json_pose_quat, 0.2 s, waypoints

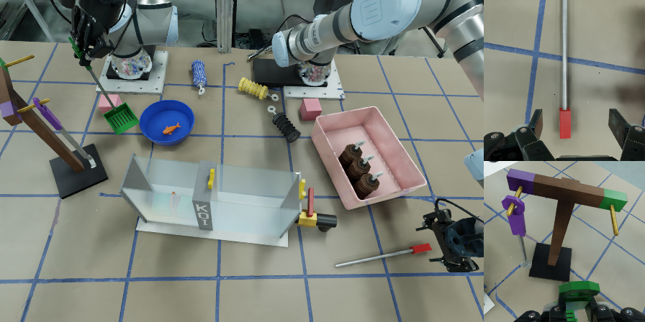R 356 -323 363, 26 -55 -80, -77 -61 17, 23. L 728 541 114, -9 -7 -99, -98 -18 10, 74. Camera 874 6 796, -50 7 -87, 2 100 7
{"right": {"position": [0.356, -0.323, 0.363], "rotation": [0.207, 0.864, -0.388, 0.243], "gripper": 0.023}, "left": {"position": [0.728, 0.541, 0.114], "rotation": [0.058, 0.767, -0.639, -0.013], "gripper": 0.074}}

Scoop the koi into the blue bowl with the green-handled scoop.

{"right": {"position": [0.347, -0.396, 0.329], "rotation": [0.170, 0.822, -0.462, 0.286], "gripper": 0.000}}
